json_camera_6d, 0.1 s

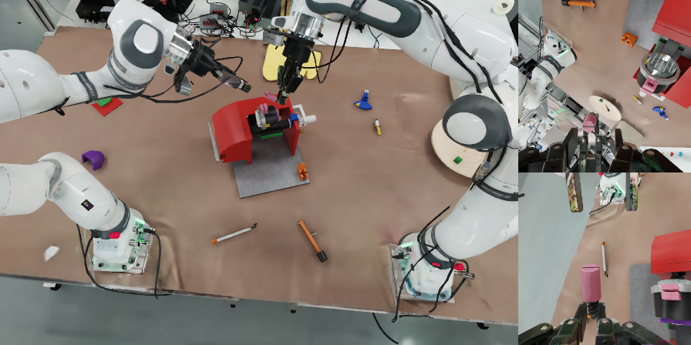R 66 -212 909, -28 87 41, -30 -48 82, 12. L -40 -243 873, 80 34 49, -29 -49 82, 40. Camera 1110, 1 -44 -90
{"right": {"position": [0.066, -0.212, 0.909], "rotation": [-0.914, -0.109, -0.392, -0.295, -0.484, 0.824], "gripper": 0.012}, "left": {"position": [-0.040, -0.243, 0.873], "rotation": [-0.516, 0.806, 0.291, -0.293, -0.485, 0.824], "gripper": 0.040}}

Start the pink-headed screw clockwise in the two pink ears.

{"right": {"position": [0.047, -0.219, 0.916], "rotation": [-0.913, -0.108, -0.392, -0.297, -0.481, 0.825], "gripper": 0.000}, "left": {"position": [-0.040, -0.243, 0.873], "rotation": [-0.516, 0.805, 0.293, -0.292, -0.486, 0.824], "gripper": 0.040}}
